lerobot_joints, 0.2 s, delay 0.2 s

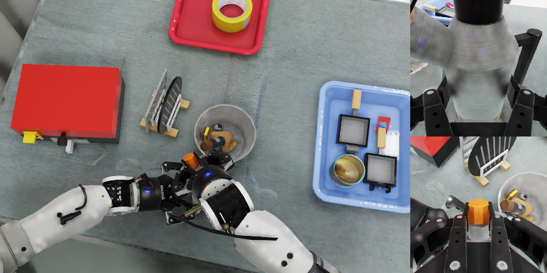R joints -29 -12 57 -106 62 21 64, 374 35 164, 49 46 -74, 68 -73 0, 25. L joints -20 25 -57 -81 -67 -25 2, 333 -5 79, 31 -88 -34, -94 -34 0, 65. Camera 156 -42 1052, 30 6 -95, 21 -98 0
{"right_j1.pos": -28.9, "right_j2.pos": -11.6, "right_j3.pos": 57.4, "right_j4.pos": -106.4, "right_j5.pos": 62.2, "right_j6.pos": 21.4, "right_j7.pos": 64.1, "right_grip.pos": 29, "left_j1.pos": -19.8, "left_j2.pos": 25.3, "left_j3.pos": -56.6, "left_j4.pos": -80.8, "left_j5.pos": -67.2, "left_j6.pos": -24.6, "left_j7.pos": 1.8, "left_grip.pos": 73}

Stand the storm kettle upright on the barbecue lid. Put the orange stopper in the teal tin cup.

{"right_j1.pos": -30.8, "right_j2.pos": -10.1, "right_j3.pos": 57.0, "right_j4.pos": -105.1, "right_j5.pos": 61.7, "right_j6.pos": 21.5, "right_j7.pos": 65.4, "right_grip.pos": 0, "left_j1.pos": -19.7, "left_j2.pos": 25.3, "left_j3.pos": -56.7, "left_j4.pos": -80.9, "left_j5.pos": -67.2, "left_j6.pos": -24.5, "left_j7.pos": 1.8, "left_grip.pos": 27}
